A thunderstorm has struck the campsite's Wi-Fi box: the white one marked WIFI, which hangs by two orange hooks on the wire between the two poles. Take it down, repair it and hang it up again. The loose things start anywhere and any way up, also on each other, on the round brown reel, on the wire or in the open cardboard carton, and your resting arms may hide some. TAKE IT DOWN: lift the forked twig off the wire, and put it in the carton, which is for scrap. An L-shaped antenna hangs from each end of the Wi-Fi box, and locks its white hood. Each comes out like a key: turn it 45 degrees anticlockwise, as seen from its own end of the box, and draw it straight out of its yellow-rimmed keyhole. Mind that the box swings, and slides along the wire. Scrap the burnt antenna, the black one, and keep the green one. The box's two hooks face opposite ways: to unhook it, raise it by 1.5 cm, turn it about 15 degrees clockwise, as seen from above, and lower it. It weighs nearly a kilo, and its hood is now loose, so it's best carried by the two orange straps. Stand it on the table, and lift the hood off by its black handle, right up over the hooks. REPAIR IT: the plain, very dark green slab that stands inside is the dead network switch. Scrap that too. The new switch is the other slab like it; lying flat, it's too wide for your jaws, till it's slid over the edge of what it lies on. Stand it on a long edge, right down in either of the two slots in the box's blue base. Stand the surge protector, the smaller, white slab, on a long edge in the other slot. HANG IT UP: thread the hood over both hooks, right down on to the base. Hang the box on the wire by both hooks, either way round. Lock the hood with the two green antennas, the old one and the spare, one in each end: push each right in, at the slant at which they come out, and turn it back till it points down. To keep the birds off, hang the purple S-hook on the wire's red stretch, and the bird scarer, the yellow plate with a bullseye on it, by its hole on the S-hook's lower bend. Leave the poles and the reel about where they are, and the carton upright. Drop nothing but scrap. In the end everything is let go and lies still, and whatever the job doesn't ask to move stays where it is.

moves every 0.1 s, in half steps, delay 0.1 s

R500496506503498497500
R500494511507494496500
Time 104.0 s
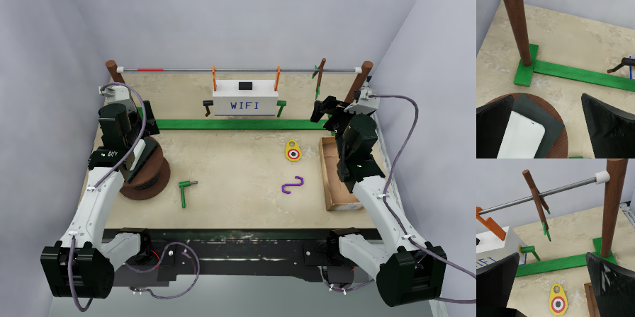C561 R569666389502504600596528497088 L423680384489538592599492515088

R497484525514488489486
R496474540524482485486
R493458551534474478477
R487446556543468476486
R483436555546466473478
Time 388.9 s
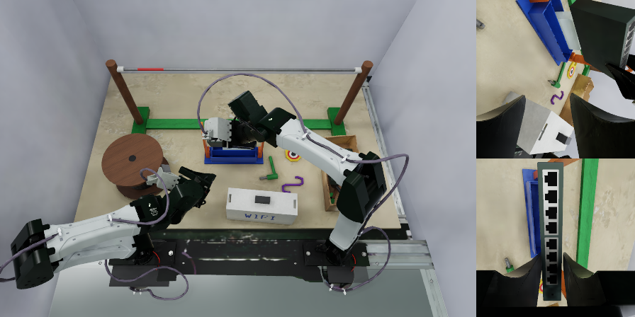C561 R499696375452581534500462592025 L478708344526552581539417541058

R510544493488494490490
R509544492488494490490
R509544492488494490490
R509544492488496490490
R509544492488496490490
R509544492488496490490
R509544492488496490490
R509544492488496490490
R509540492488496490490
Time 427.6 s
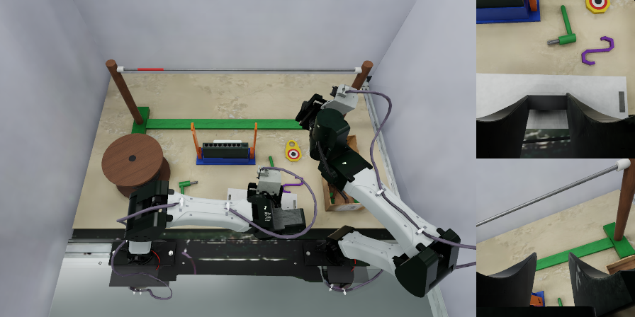C561 R553660384512511599593533485040 L518708331507558581600500491046

hold
L503502503
L503494503
L503484503
L503460503
L501436501
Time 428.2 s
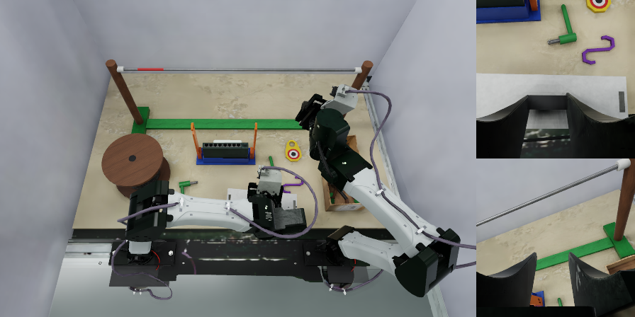C561 R552660384512511599593533485040 L518708331506559580600502491046

L503410506
L501396507504500493490
L497420508504500496490
L484422515504500496490
L473418523
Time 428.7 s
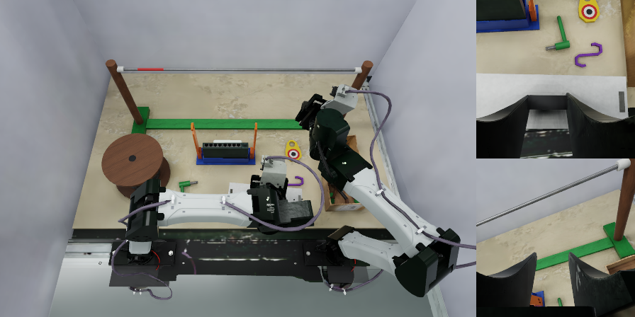C561 R552660384512511599593533485040 L519695331507560580600501490046

L474416528506498494490
L468400542507496487490
L459394547507496485490
L451386553506496483490
L461400543506498483490
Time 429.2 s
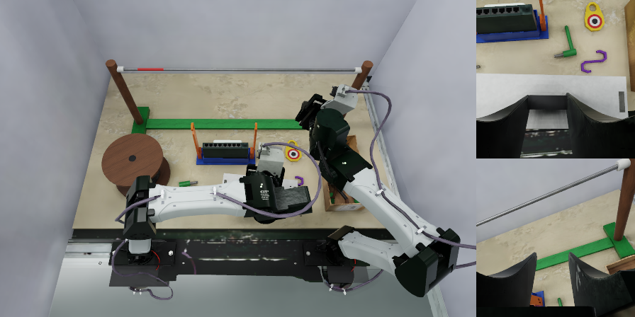C561 R552660384512511599593533485040 L514685336504561579600504492046

L461402543506498483490
L462408544506498483490
L458406551506498483490
L464414546508498482490
L459410547508498482490
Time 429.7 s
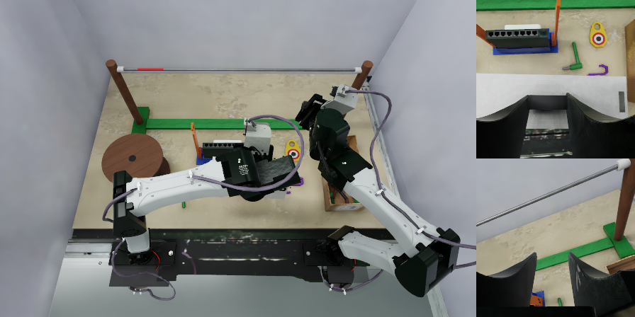C561 R552660384512511599593533485040 L507674345504561579600501495046

L459410550509500480490
L456406558508498479490
L463416551509498480490
L466412552510498479490
L468414553510500479490
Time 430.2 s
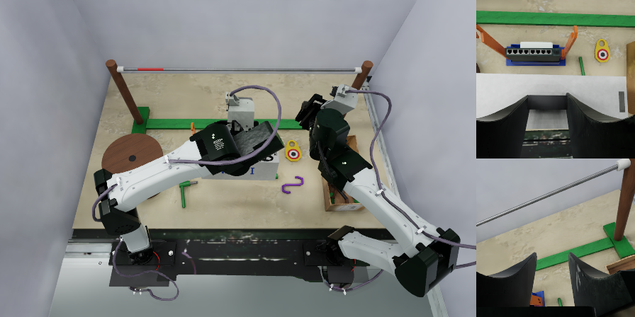C561 R552660384512511599593533485040 L499664354503561579600498497046

L462412561509500478490
L463420554510500479490
L468418556513500479490
L470418556513504479490
L469410569513502479490
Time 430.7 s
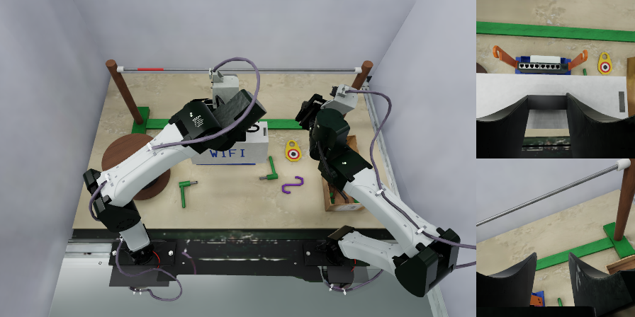C561 R552660384512511599593533485040 L491657363504563578600495499046

L476420562513502479490
R496506496500498500500 L480430566515502483490
R489510491500494500500 L487448570510506488490
R486514488499494499500 L487452579509506489490
R468532475497486497500 L488462578510504488490
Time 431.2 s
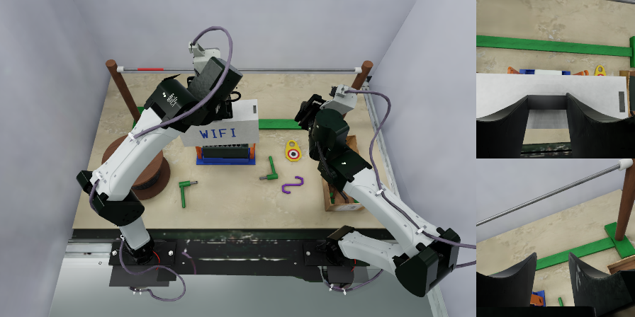C561 R551660383511511599593533486040 L483648375505562579600490501046

R454550461494480494500 L493472565512504489490
R457554461494480494500 L503476544512506489490
R457558458493480493500 L515482536513506488490
R456558459495480491500 L519490532516506488490
R452562455495478491500 L522494529517504486490
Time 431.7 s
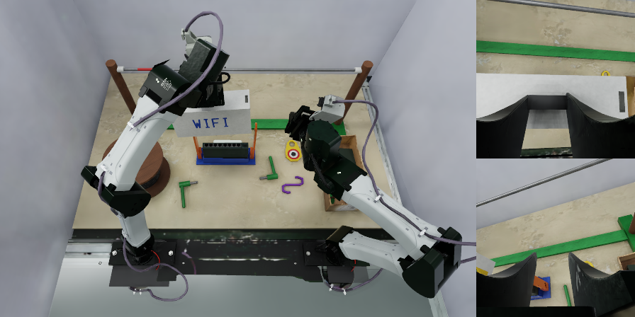C561 R541666377497513599595531498040 L480651381505564576600492501046

R450566454493476490500 L518486524519502485490
R450566454493478490500 L512458522525500479490
R453562456495478491500 L508448514525500477490
R450564454495478491500 L507446513523500478490
R453566454495478491500 L508446514523500478490
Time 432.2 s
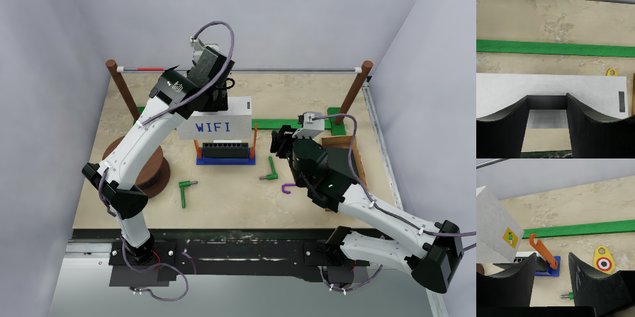C561 R529676368481517597595528514040 L481656382504566575600495499046

R454564455495478491500 L510446516522500479490
R472550471496486493500 L508448517522498479490
R478548477496490493500 L507446516522498479490
R478546480496490493500 L507446516522498479490
R477550475495488491500 L507446516522498479490
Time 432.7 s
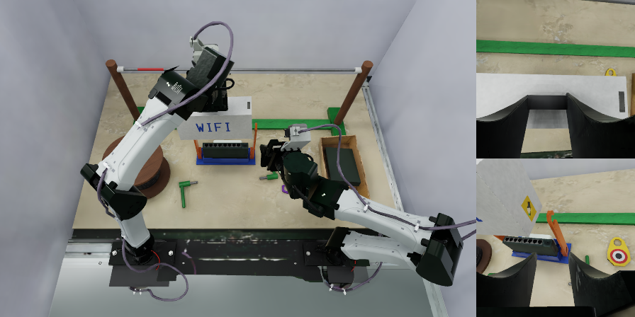C561 R521681362470519594593526524040 L481657382505565575600494499046

R481550477495490491500 L507446516522498479490
R488544481496492493500 L507448516520498481490
R489542483496494493500 L508456514517500483490
R492540486496494493500 L511470514513500488490
R493538487496494493500 L515484516509500492490
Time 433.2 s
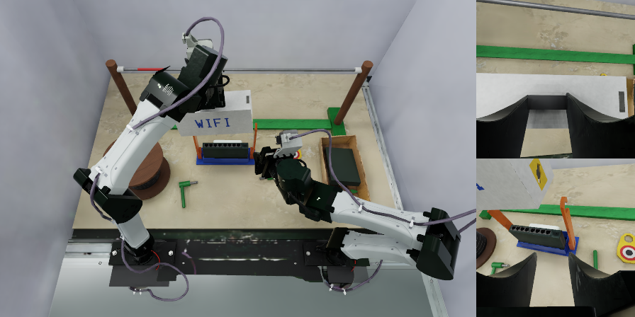C561 R516685358465521591592525530040 L480651382508560579599488499046

R495538489496496493500 L515490516507500493490
R495540489496494493500 L515490516507500493490
R497538489497496494500 L515490516507500493490
R503534492497498494500 L515490516507500493490
R504530493496498496500 L515492516507500493490
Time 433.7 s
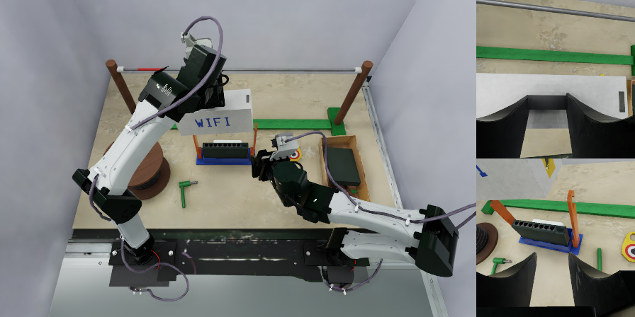C561 R515687357463521590592524532040 L481651383508560580599488499046

R506526494 L514492514506500494490
R507526496497500494500 L511496512504500496490
R507528496497500494500 L508496509
R507528496497500494500 L507496507
R507528496497500494500 L507498507
